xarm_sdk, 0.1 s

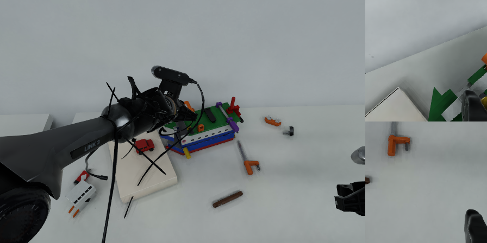R 234 -273 174, 61 4 -79, 8 -100 1, 18. L 485 69 165, 75 -10 -65, -30 -93 -19, 13. Camera 37 36 585, 68 1 -73, -1 -100 -3
right.set_servo_cartesian([234.1, -272.5, 173.9, 179.5, -37.4, 4.6])
right.set_gripper_position(155)
left.set_servo_cartesian([484.5, 68.6, 164.7, -163.6, -47.0, -29.9])
left.set_gripper_position(111)

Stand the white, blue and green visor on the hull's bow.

right.set_gripper_position(144)
left.set_servo_cartesian([483.5, 59.6, 167.6, -164.3, -48.4, -30.3])
left.set_gripper_position(0)
